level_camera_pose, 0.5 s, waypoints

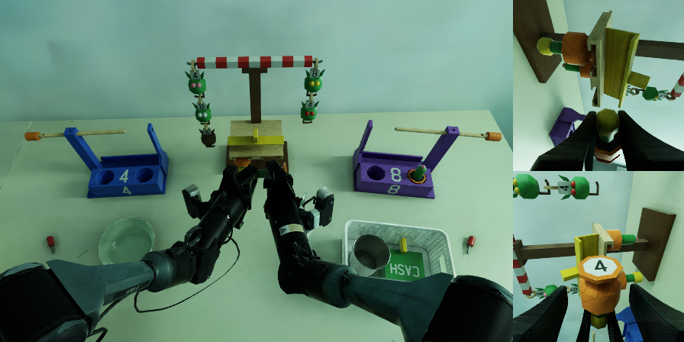R 24 581 376, -18 19 97, 4 98 -18, 63. L -24 585 384, 44 17 88, -2 -98 19, 23. Camera 766, -1 83 56, 100 2 0
R506645344482519597504598482063 L494646346544517588498402519023

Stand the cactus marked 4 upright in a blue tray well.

R508643333482519597503598481064 L494646346544516588498402519012
